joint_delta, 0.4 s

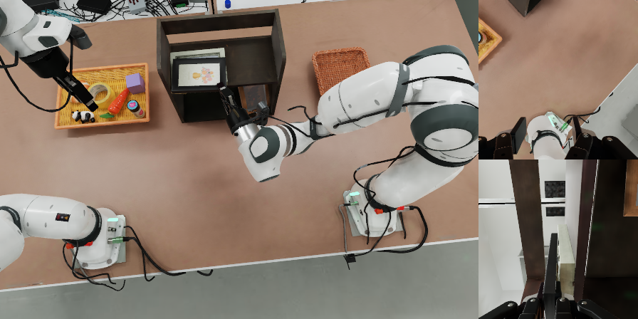R joints 21 13 51 -137 -126 104 -124, 378 3 291, 94 33 -1, -1 0 -100, 14. L joints -13 -35 -7 -122 -17 76 25, 256 348 472, -27 -16 -95, -67 -68 30, 58. Camera -145 -13 1113, 30 -2 -95, -11 -99 -1

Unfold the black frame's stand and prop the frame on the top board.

R497435526489554532487486 L500500500500500500500499
